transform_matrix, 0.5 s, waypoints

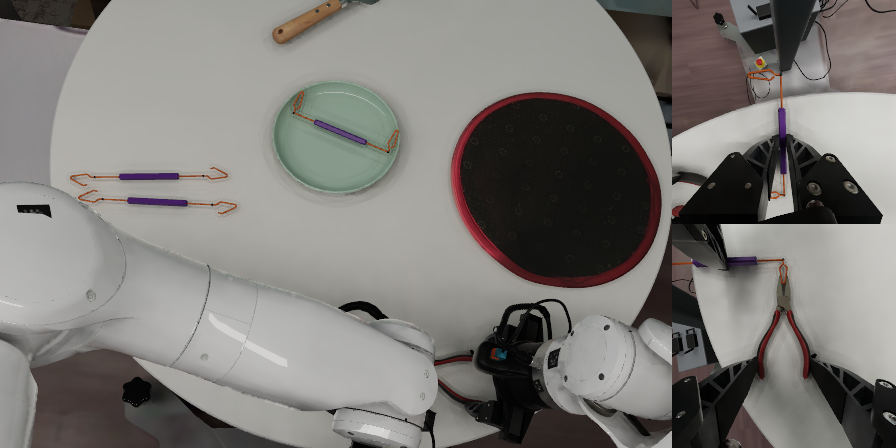R 269 -218 14, 10 32 -94, 96 -29 0, 64. L 232 -73 15, 0 1 -100, 26 97 1, 7. Camera 148 0 865, 36 -5 -93, -2 -100 5
right matrix: 0.270 0.958 0.100 0.269 0.902 -0.288 0.322 -0.218 0.338 0.004 -0.941 0.014; gripper: 0.064
left matrix: -0.967 0.256 0.001 0.232 0.256 0.967 0.009 -0.073 0.002 0.009 -1.000 0.015; gripper: 0.007

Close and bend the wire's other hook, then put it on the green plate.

right matrix: 0.274 0.957 0.091 0.269 0.902 -0.289 0.322 -0.217 0.335 -0.006 -0.942 0.030; gripper: 0.072
left matrix: -0.966 0.259 -0.004 0.236 0.259 0.966 0.005 -0.065 0.006 0.004 -1.000 0.031; gripper: 0.000
